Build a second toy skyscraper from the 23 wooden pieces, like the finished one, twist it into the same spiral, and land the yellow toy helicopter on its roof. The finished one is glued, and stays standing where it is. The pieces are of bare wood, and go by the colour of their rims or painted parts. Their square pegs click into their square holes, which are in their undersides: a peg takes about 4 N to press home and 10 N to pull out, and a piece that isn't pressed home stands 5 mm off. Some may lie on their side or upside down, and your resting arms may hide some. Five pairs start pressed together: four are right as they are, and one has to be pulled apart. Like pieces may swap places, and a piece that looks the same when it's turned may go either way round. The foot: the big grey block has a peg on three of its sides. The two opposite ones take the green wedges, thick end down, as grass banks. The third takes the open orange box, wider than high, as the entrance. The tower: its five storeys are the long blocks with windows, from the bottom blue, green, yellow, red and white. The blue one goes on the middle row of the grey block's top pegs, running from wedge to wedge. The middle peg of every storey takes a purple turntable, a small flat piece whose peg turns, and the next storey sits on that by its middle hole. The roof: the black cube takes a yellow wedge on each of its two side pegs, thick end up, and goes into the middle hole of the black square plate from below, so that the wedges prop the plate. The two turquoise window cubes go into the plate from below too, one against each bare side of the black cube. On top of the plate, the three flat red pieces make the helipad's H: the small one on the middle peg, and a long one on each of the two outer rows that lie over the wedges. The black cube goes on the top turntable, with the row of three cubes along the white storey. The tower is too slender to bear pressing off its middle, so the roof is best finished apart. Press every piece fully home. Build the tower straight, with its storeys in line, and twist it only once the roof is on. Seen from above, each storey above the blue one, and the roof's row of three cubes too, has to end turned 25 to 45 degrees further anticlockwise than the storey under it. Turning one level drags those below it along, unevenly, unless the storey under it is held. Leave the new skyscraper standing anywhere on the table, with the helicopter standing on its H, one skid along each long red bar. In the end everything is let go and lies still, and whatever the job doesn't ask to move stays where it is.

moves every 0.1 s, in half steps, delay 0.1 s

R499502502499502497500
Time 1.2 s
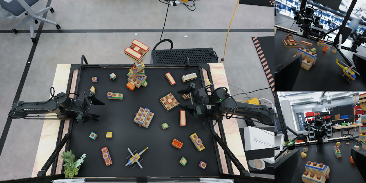C566 R553700328400491500499513599080 L452707316599499483484464408080

R495504509496504491500
R491508520492508485500
R488514534489514478500
R484520541485516469500
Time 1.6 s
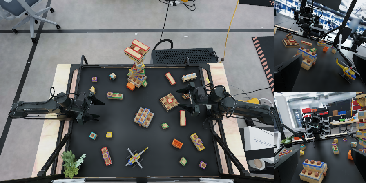C566 R551702332400501506506517598080 L452707316599499483484464408080

R484524550482522463500
R486532559480524457500
R490538565477528454500
R492546569474530452500
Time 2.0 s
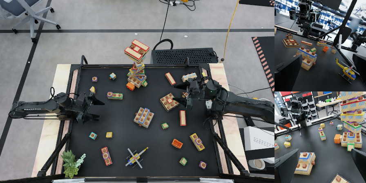C566 R548708343407530520528525593080 L452707316599499483484464408080

R496550571473532449500
R503552574473534449500
R510556574471532448500
R518558571471532448500
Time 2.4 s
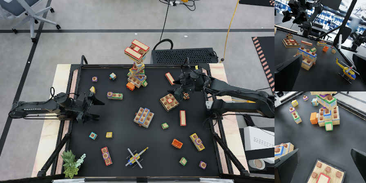C566 R548719358431566529558526578080 L452707316599499483484464408080

R524560568473532449500
R528560561474530452500
R529556555474528456500 L500504500
R532552545475524459500
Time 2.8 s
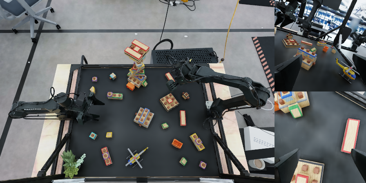C566 R553731371464590526579515559080 L452707316599500483484464408080

R534546539477522462500
R529536534481518467500
R525530525485514474500
R522524519490510481500
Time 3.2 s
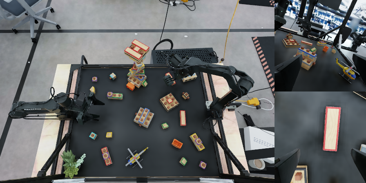C566 R559739378488598516588503547080 L452707316599499483484464408080

R512514511494506490500
R507506504497504496500
hold
hold
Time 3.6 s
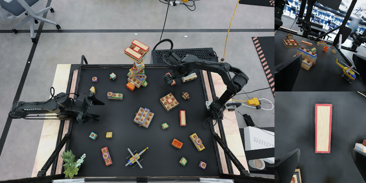C566 R561741380493599514590500544080 L452707316599499483484464408080

hold
R502502496
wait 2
R496502503501500498466
R492506502503500499466
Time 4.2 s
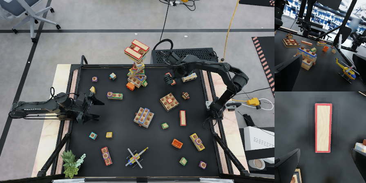C566 R561741379493599514590500544068 L452707316599500483484464408080

R491518504502502501478
R498532504
R498544504
R497546505
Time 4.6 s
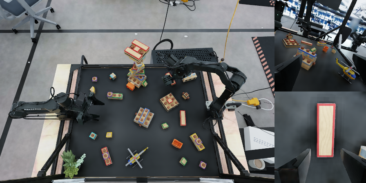C566 R560747380493599515590500544047 L452707316599500483484464408080

R498536504
R498522504
R499512502
R499508502
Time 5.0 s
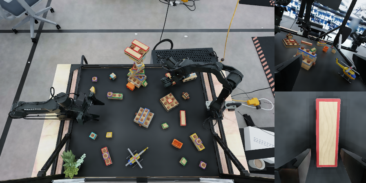C566 R560752380493599515590500544047 L452707316599499483484464408080

R500504500500500500460
R500502500500500500460
R500500500500500500467
R500500500500500500470
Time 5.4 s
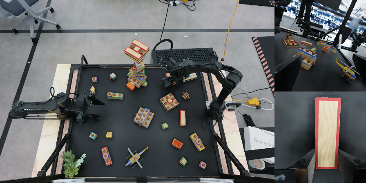C566 R560753380493599515590500543031 L452707316599499483484464408080

R500500500500500500470
R499500502500500500470
R501488503
R500476500
R499450502
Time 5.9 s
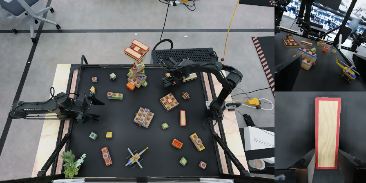C566 R560751380494599515590500543031 L452707316599499483484464408080

R499434502
R500454500
R500484500
hold
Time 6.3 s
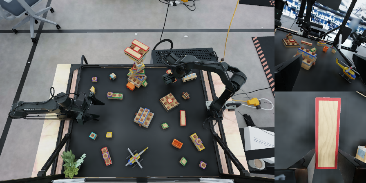C566 R560742381493599515590500543031 L452707316599499483484464408080

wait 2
R499500490
R490498456498496499490
R484496416498494499490
R489496387498492499490
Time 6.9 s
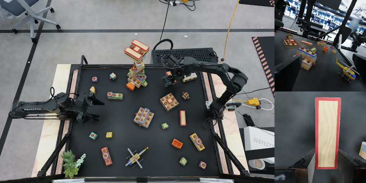C566 R558742372493599514589500546031 L452707316599499483484464408080

R498498374498492499490
R511500376500492500490
R519504390500492500490
R523506417500494500490
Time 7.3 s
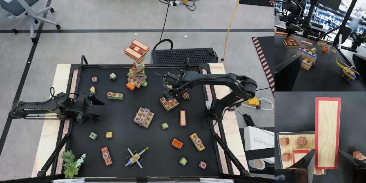C566 R559741348493599513586499551031 L452707316599499483484464408080

R518506451
R511502481
R502500496
hold
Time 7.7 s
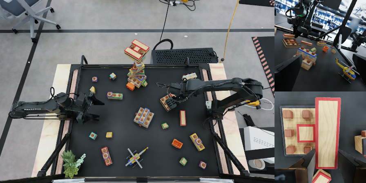C566 R562742342493599513586499551031 L452707316599499483484464408080

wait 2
R500508500
R500516500501498503490
R500518500
R502516501
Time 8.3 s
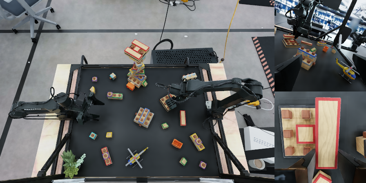C566 R562744342492599514585500552031 L452707316599499483484464408080

R502510501
R501508498
R499508497
R500508500
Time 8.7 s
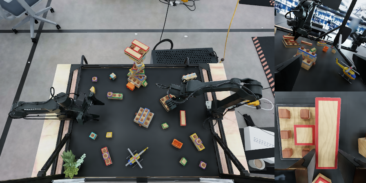C566 R562745342492599514585500552031 L452707316599499483484464408080

R502510501
R500510500
R501512498
R503514499
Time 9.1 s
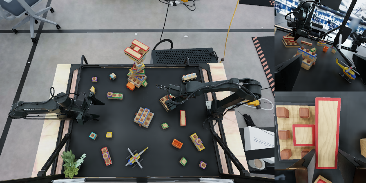C566 R561747342492599514585500552031 L452707316599499483484464408080

R503512499
R501510498
R503510499
R503510499
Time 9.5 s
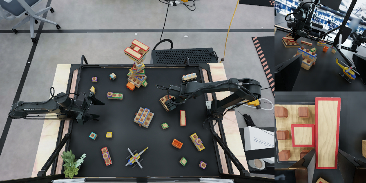C566 R561748342491599514585500552031 L452707316599499483484464408080

R504510497
R504510497
R505512498
R504512500
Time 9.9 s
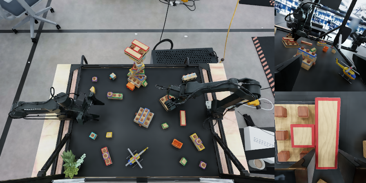C566 R561749342490598515585501552031 L452707316599499483484464408080

R504510497
R504508497
R504508497
R503506499
R503504499
R504498497
R501494498
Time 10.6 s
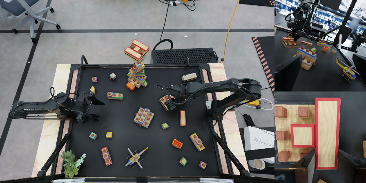C566 R561749342491598515585500552031 L452707316599499483484464408080

R503494499
hold
hold
hold
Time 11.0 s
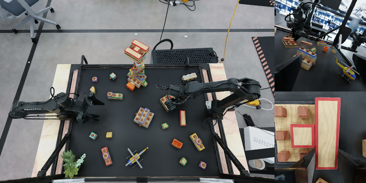C566 R562748342492599514585500552031 L452707316599499483484464408080

hold
hold
R501502498499500497514
R501502498499500497506
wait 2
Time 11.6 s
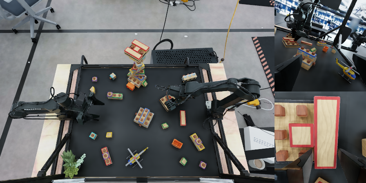C566 R562749342493599513585499552037 L452707316599499483484464408080

hold
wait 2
R500486500
R502472501501500503500
R503462499
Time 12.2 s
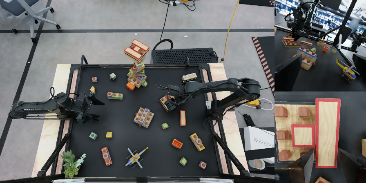C566 R562746342492599514585500552037 L452707316599499483484464408080

R505462496
R507474483494514499500
R514488471486528497500
R518496462480534496500
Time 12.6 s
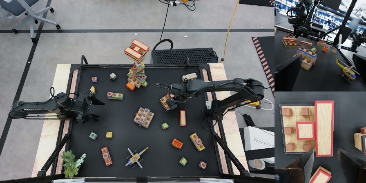C566 R563741339494599510590501544037 L452707316599499483484464408080

R518496462480534496500
R518496462480534496500
R520498463481534494500
R518498467482530495500
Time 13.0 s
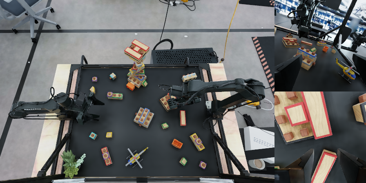C566 R567740331499600498598502521037 L452707316599499483484464408080

R514498471484526496500
R511498476488522498500
R507498488494512499500
R508500490495510497500
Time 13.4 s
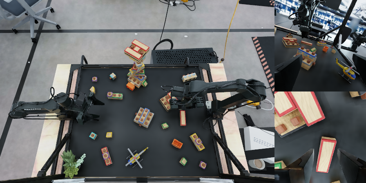C566 R569740327500599489600501506037 L452707316599499483484464408080

R506500489494510499500
R507500488494510499500
R506500489495508497500
R505498491496508498500
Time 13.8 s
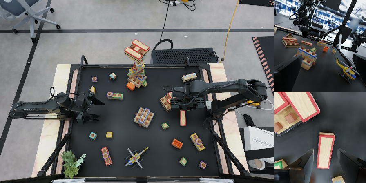C566 R570739325500599486600500500037 L452707316599499483484464408080

R506498489496508500500
R506500489494508499500
R503500495496506498500
R504500497
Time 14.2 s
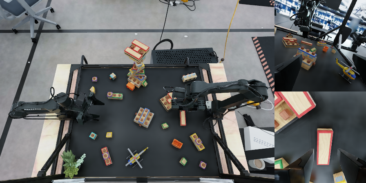C566 R571739323500598482600499495037 L452707316599499483484464408080

hold
hold
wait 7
R499524497500500500509
R498546495499498502509
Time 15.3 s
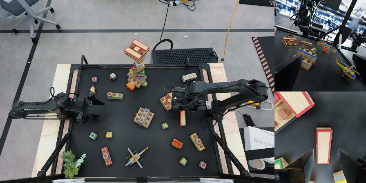C566 R571742323500598483600499495042 L452707316599499483484464408080

R501556494500500500506
R500552496
R502538496
R502524496
